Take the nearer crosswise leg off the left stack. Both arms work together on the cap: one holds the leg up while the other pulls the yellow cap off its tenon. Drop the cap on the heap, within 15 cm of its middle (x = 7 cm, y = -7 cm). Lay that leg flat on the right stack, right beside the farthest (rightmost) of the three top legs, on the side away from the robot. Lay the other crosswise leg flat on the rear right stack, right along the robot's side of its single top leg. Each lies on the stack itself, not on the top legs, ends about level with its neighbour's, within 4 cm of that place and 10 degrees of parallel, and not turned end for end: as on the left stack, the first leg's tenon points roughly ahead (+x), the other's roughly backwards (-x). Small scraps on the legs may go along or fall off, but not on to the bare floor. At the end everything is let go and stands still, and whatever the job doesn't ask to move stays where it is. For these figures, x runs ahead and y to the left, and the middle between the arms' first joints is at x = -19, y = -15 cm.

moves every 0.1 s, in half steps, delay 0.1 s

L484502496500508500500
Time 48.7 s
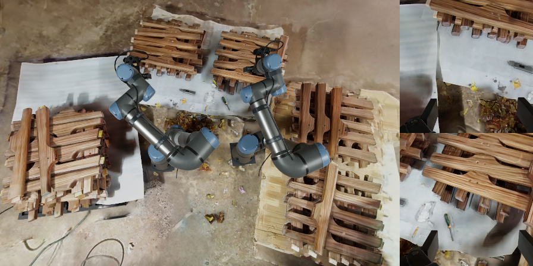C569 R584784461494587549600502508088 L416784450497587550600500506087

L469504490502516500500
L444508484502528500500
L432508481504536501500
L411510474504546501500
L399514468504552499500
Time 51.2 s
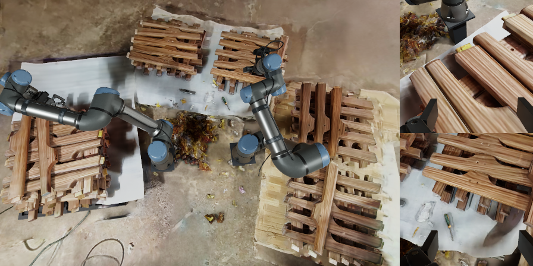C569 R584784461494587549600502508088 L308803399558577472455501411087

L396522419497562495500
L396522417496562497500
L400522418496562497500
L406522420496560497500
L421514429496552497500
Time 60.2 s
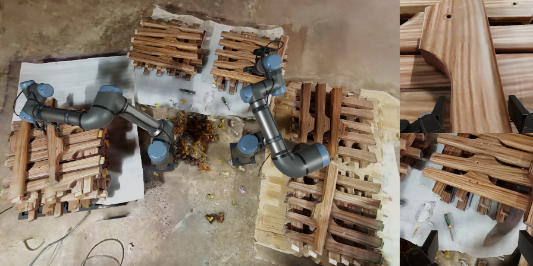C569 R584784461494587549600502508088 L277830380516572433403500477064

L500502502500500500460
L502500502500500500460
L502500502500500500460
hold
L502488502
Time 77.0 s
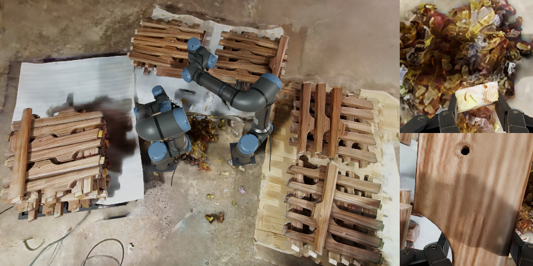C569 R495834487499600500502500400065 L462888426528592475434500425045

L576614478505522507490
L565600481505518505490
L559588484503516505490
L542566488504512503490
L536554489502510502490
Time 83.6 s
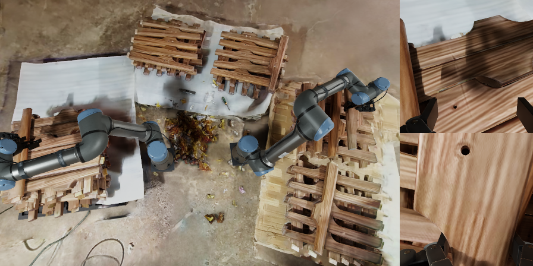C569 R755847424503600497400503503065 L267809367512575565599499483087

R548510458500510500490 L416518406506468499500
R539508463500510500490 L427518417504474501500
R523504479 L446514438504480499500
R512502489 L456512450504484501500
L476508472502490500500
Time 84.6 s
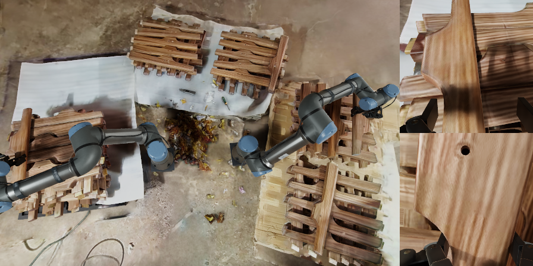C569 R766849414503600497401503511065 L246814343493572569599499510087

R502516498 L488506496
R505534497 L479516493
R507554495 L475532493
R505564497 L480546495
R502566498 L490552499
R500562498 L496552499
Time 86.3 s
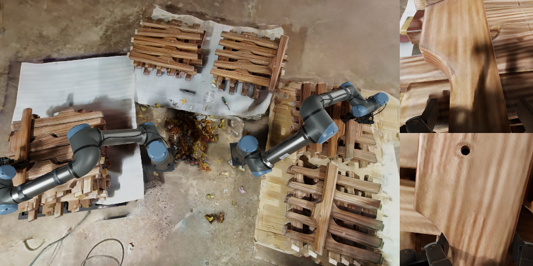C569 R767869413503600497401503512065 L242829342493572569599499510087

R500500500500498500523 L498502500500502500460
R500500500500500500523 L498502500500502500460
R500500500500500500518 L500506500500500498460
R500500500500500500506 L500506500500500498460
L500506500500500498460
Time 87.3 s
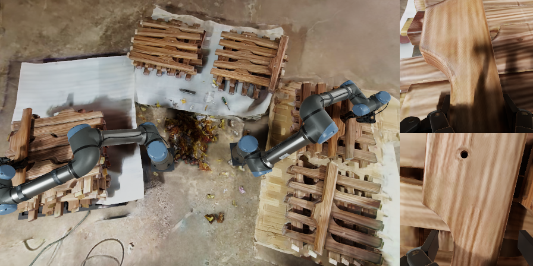C569 R767864413503600497401503511087 L242828342494572569600499510058

R482402512500496500500 L523448507
R453406532500488500500 L535432513
R431418547500480500500 L540426518
R407440562500474500500 L549424541
R400454567500474500500 L554426562
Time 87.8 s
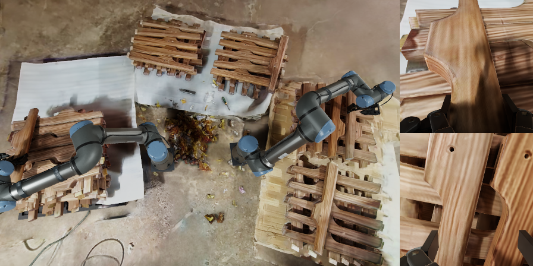C569 R759845419503600497400503503087 L249816345494572569600499510058

R395466570500474500500 L557446599500506500490
R395466570500474500500 L554464620500510500490
R396466568500472500500 L554486637502516500490
R396466568502472500500 L556492637502518502490
R394466568502472500500 L560496635502522502490
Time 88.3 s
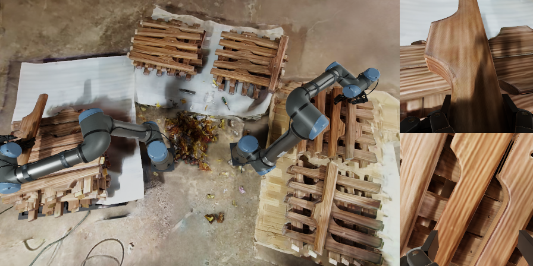C569 R736837435503600498402503482087 L261808369499572570600498503058

R394468568502474500500 L562496636500522502490
R392468566500474500500 L567496632500522500490
R392470564500474500500 L571498631500520500490
R391470562500472500500 L575498627500520500490
R389470559500472500500 L580500626500520502490
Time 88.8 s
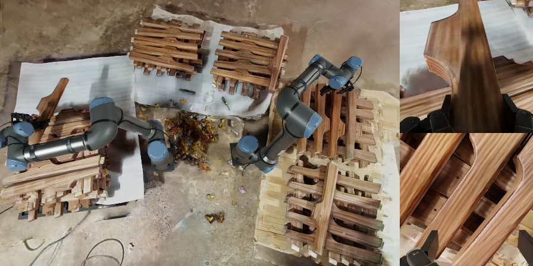C569 R712831450503600499408503462087 L276808399511571569599498486058

R387472557500474502500 L584500623500522502490
R385472555500474502500 L589502619502522502490
R386474553500474502500 L593502616502522500490
R384474551500472500500 L598502612502520500490
R382478550500472500500 L602502609500520500490
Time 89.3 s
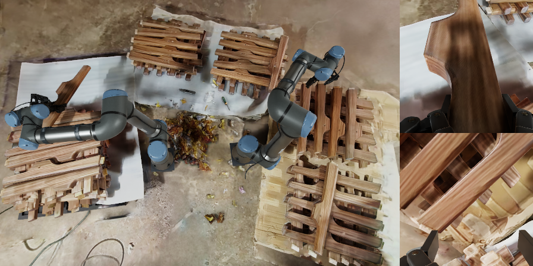C569 R687825463503600500418502443087 L296809426522571567595499470058

R380478548500472500500 L605504605500520502490
R381480544500474500500 L609506600500522502490
R381478542500474500500 L614508594500522500490
R379480540500474502500 L619508587500522500490
R378482538500472502500 L622508583502520500490
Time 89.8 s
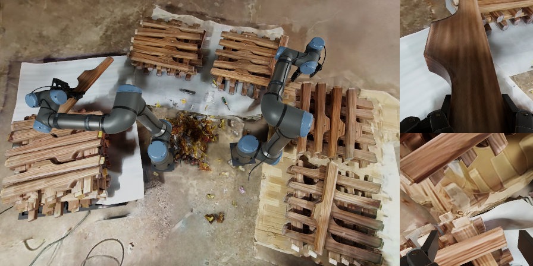C569 R663820472503600500430502429087 L318811446532571562590499456058

R376484535500472502500 L627508578502520502490
R376484533500472500500 L629510574502520500490
R377484530500474500500 L632512569500522500490
R375486527500474500500 L635512563500522500490
R375488525500474500500 L636512557500520500490
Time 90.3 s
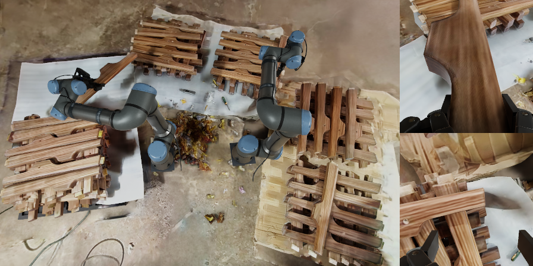C569 R632816481502600501449502414087 L349814465543571556580499440058

R373490525498474500500 L638514551502520500490
R374490521498474500500 L641514548502520500490
R374490519498474500500 L641514544502522500490
R375490517500472502500 L642514536500522500490
R373492515500472502500 L643514532500522500490
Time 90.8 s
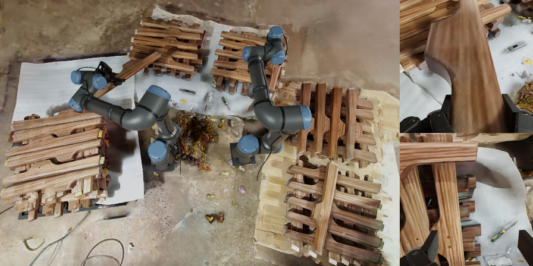C569 R604814487502600500467501405087 L380818476551571548569499428058

R371492511500474502500 L646514526500520500490
R371492511500474500500 L646516524502520500490
R372494509500474500500 L647518518502520500490
R372496507500472500500 L647518514502522500490
R370498502500474500500 L648516510500522500490
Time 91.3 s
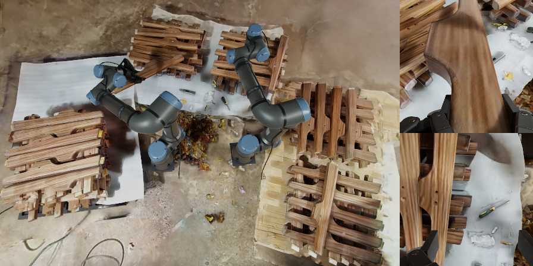C569 R575813489501600501488501401087 L413822481558571539556499417058

R370498502500474500500 L648516508500522500490
R371500500500474500500 L648516508502520500490
R371502500500472500500 L649518506502520500490
R371502496500472500500 L646518508502520500490
R371502498500472500500 L647518506500520500490
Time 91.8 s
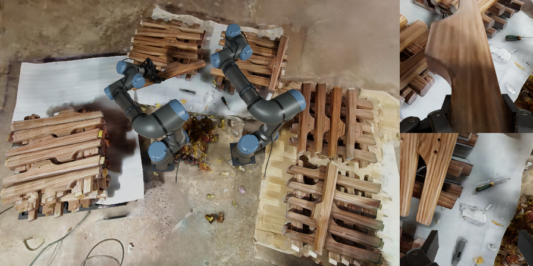C569 R546813490500600501509501400087 L446826483564571529542500409058

R371502496498474500500 L636516507500520498490
R373502499498474500500 L628516506500518498490
R379502496498476500500 L612514507500516498490
R387502497500476500500 L602514506500514500490
R404502497500480500500 L584510503500512500490
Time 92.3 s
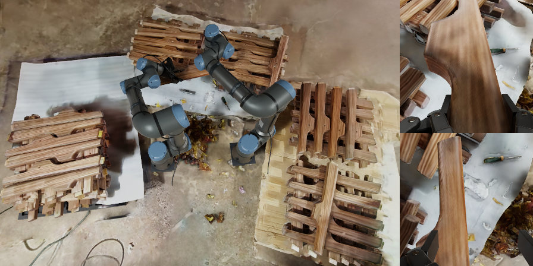C569 R518813489500600500529500404087 L475830484568571520528500404058

R418502497500482500500 L572508504502510500490
R438502498498486500500 L556506504502508500490
R450502497498488500500 L546504504500506500490
R472502500 L524502503
R488500500 L510498503
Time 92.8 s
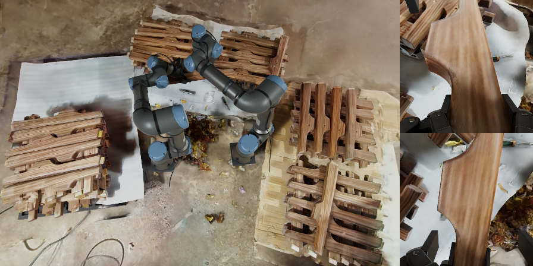C569 R502814489500600500540500409087 L489832484569571515522500402058

hold
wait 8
R496514497499502504500
R492530497499502506500
R489546494499502510500
R488548496497500510500
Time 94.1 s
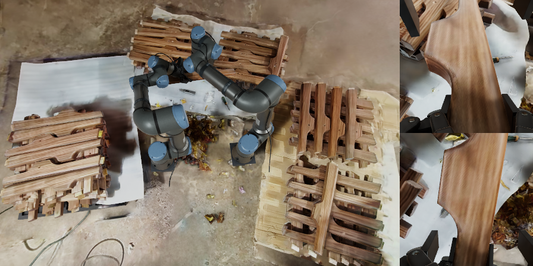C569 R501817489498600499540500408087 L490832484569571515521500402058

R487554494496500512500
R486556496496500512500
R487558494496500512500
R486552496497500510500
R489544494497500508500
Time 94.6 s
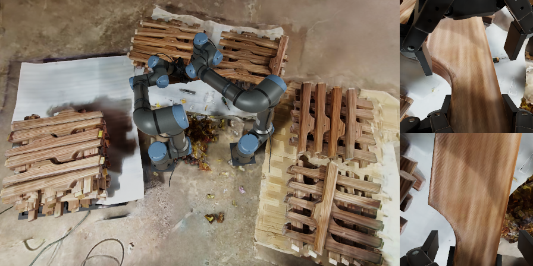C569 R498828488490599497540501408087 L490832484569571515521500402058

R490538497497502508500
R494528497499502506500
R494524497499500504500
R496512497
R498504500
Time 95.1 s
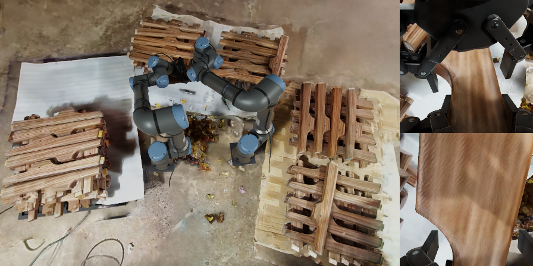C569 R496836487485599495539502408087 L490832484569571515521500402058

R498502500
hold
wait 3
R500500498500500502460
R499500496500500500460
R501500496500500500460
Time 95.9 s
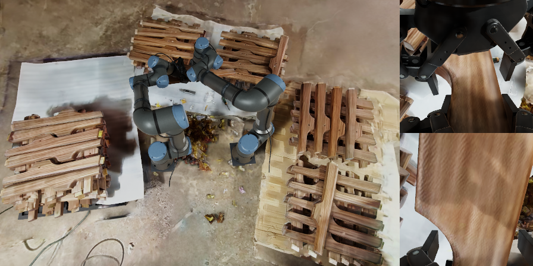C569 R495836487484599495540502408079 L490832484569571515521500402058

R500498498500500500460
R500498498500500500460
R500498498500500500460
R500498500500500500460
hold
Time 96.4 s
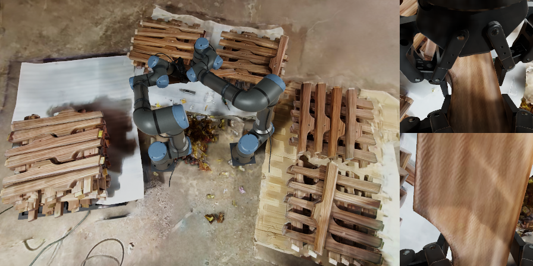C569 R495837487484599495540502408066 L490832484569571515522500402058

hold
L500502500500500500530
L500502500500500500530
L500502500500500500530
L500502498500500500524
L489488494500500500511
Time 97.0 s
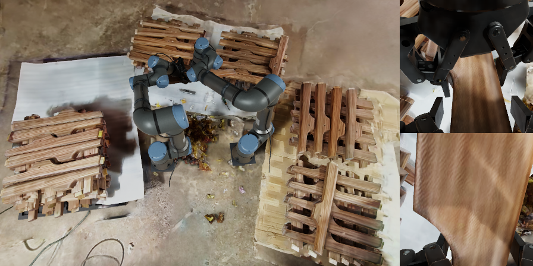C569 R495837486484599495540502408066 L490832485569571515522500402082

L477474493
L459450490
L451438489
R514498502 L437422485
R527498506 L430414482
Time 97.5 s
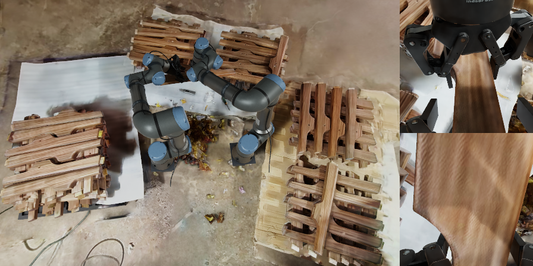C569 R495837487484599495540502408066 L484825483569571515522500402087

R551496511500498500490 L429416484
R563498513500496500490 L437424485
R583496515500494498490 L453442490
R593498517500494498490 L461452491
R612496523498492498490 L481476493
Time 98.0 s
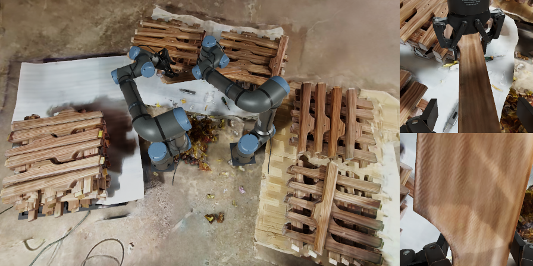C569 R508836490485599495542502409066 L469806480569571515522500402087

R624496525498492498490 L490490497
R638494527498490498490
R646492528500490498490
R652494525500490498490
R653494521500490498490
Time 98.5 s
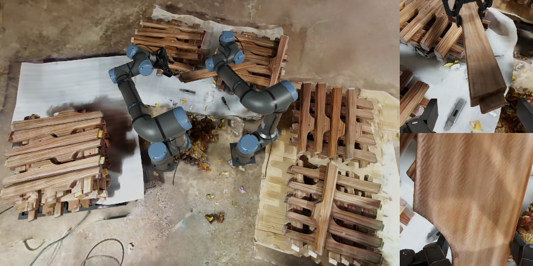C569 R538835496487599493549501413066 L467804480569571516522500402087

R653494515500490498490
R654494513500490498490
R654494507500490498490
R655494503500490498490
R654496493500490498490
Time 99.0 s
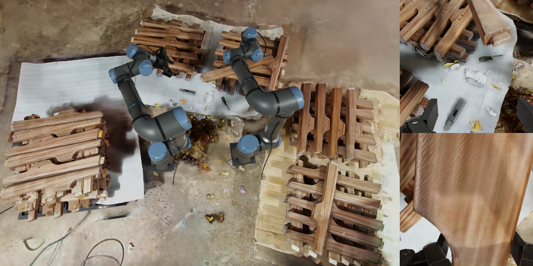C569 R572833499489599493555500417066 L467804480569571515522500402087

R655496489500490498490
R654498481500490498490
R652496479500490498490
R650500468500490498490
R648500464500490498490
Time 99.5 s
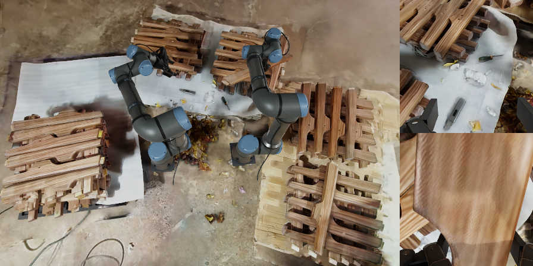C569 R607832496491599493562500421066 L467804480569571515522500402087

R648500452500488498490
R645500447500490498490
R642502437500490498490
R638500434500490498490
R634502423498488498490
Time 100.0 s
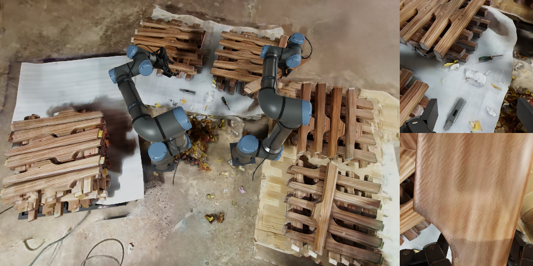C569 R640831484493600493568500427066 L467804480569571515522500402087

R630502419498490498490
R624504408500490498490
R620504403500490498490
R615504397500490498490
R612504392500490498490
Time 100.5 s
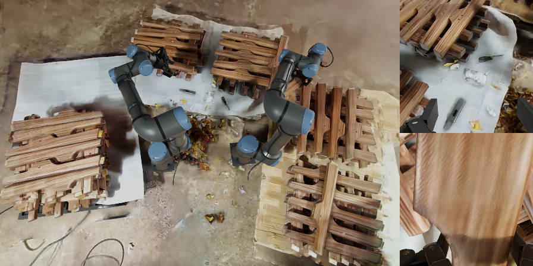C569 R668832465495600493574498433066 L467804480569571515522500402087

R603504385500490498490
R597506380500490498490
R588506375500490498490
R582508370502490498490
R569508362502490498490
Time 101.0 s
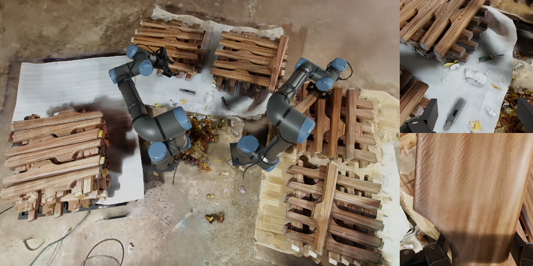C569 R691833439497600493579498439066 L467804480569571515522500402087

R562510359502490498490
R548512353500490498490
R540514352500490498490
R527514348500490498490
R519514347502490498490
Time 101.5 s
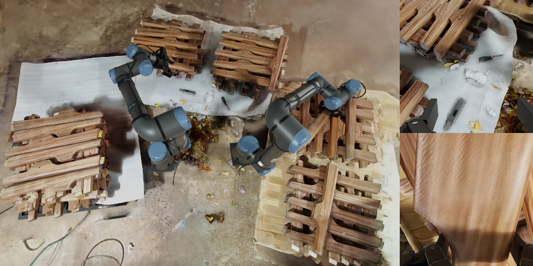C569 R703835406499600494583497445066 L467804480569571515522500402087

R505516345500490498490
R497518346500490498490
R484518348500490498490
R479518348502490498490
R468518350502490498490
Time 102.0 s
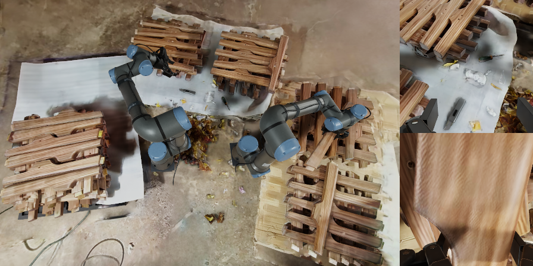C569 R704838372502600495587496452066 L467804480569571515522500402087

R462520351502490500490
R453520354502490500490
R449520356500490498490
R443520357500490498490
R441520359500490498490
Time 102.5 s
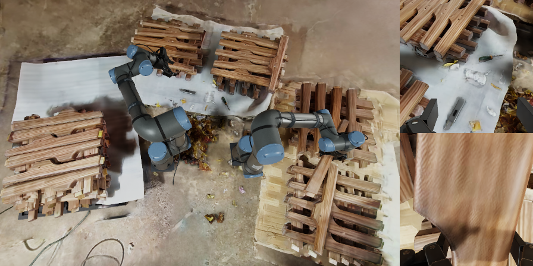C569 R695843339503600496591496459066 L467804480569571515522500402087

R434520362502490500490
R430520365502490498490
R431520371502490498490
R434520378502490498490
R442518393502492498490
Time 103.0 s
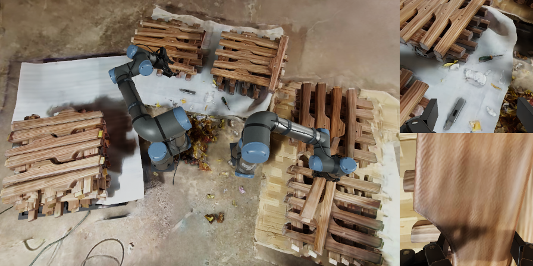C569 R680847308504600497594495466066 L467804480569571515522500402087

R446518406502492500490
R456516423
R461514432500494500490
R473510448
R477508459
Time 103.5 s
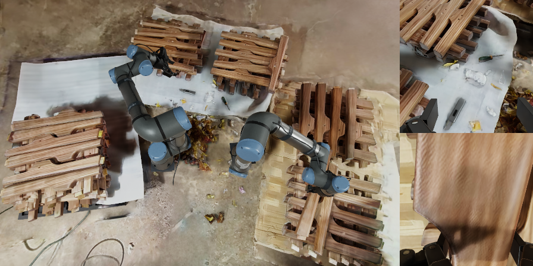C569 R669850289505600498595495471066 L467804480569571515522500402087

R489506480
R495502491
hold
hold
R505516507
R509532511
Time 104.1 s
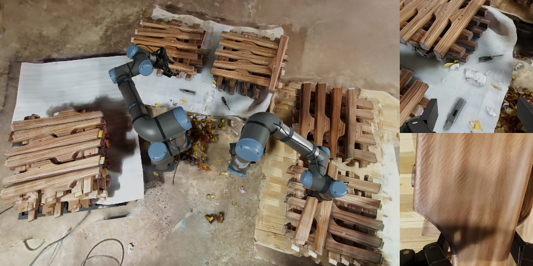C569 R667850285505600498596494471066 L467804480569571515522500402087

R508552513
R505560509
R501562504
R500558502
R498550502
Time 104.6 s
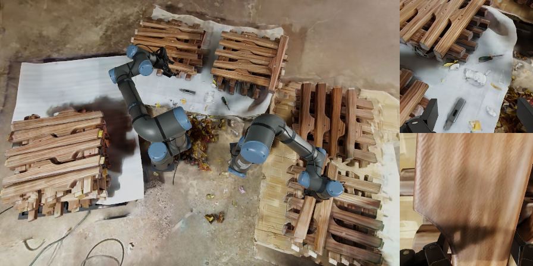C569 R669861287506600498596494471066 L467804480569571515522500402087

R498544502
R498532502500498502490
R498524500
R498512500
R498508502
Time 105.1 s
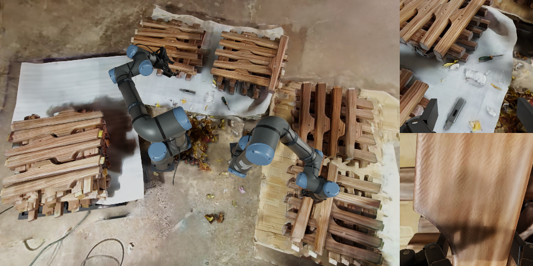C569 R669869287505600498596495472066 L467804480569571515522500402087

hold
hold
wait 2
R500502500500500500515
R500500500500500500515
R500500500500500500515
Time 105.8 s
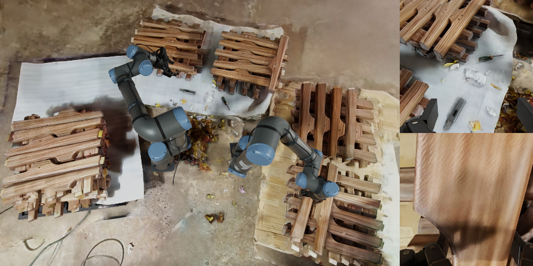C569 R669870287505600498596495472068 L467804480569571515522500402087

R498500500500500500511
R498484500
R498466500
R500440500
R500428500
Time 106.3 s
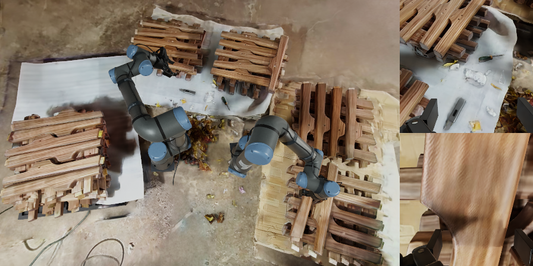C569 R669866287505600498596495472081 L467804480569571515522500402087

R500410500
R498400500
R500400500
R500410500
R500430500
